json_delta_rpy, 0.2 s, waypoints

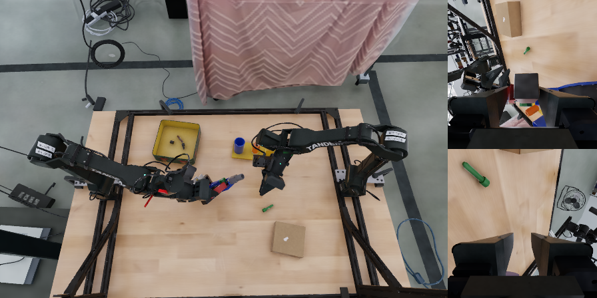R -33 -111 119, -67 45 -59, -64 6 77, 21. L -52 64 157, 3 -85 -53, 18 52 -83, 40. Camera -299 27 1019, 43 -1 -90, -2 -100 0

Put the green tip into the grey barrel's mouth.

{"right": {"position": {"x": -11.1, "y": -12.4, "z": -31.9}, "rotation": {"roll": 10.7, "pitch": -17.0, "yaw": 6.9}, "grip": 0.27}, "left": {"position": {"x": 0.0, "y": 0.2, "z": -0.3}, "rotation": {"roll": 0.1, "pitch": 0.0, "yaw": 0.0}, "grip": 0.00}}
